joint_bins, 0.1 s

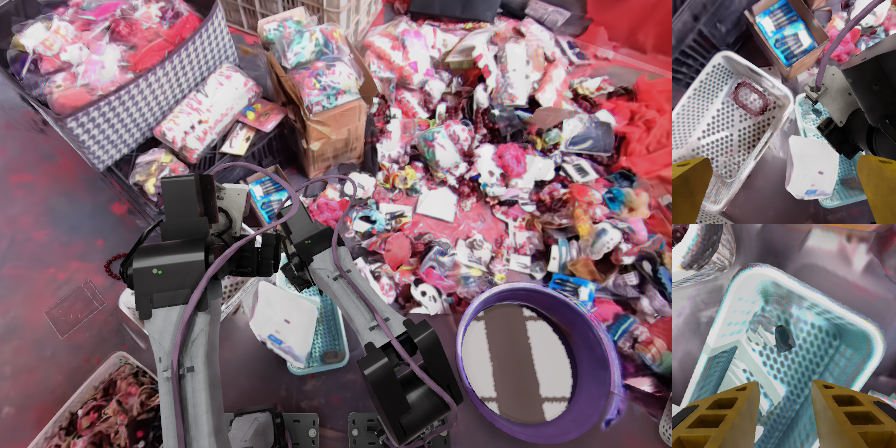R joints 30 101 73 -49 -4 -9, 312 60 85, 16 17 -97, 64 -77 -3, 33. L joints 8 79 97 -82 5 10, 288 158 299, 45 -3 -89, -6 -100 0, 94. Camera 63 5 884, 41 -1 -91, 0 -100 1

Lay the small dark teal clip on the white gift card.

128 128 128 128 128 128 92 128 128 128 128 128 128 255
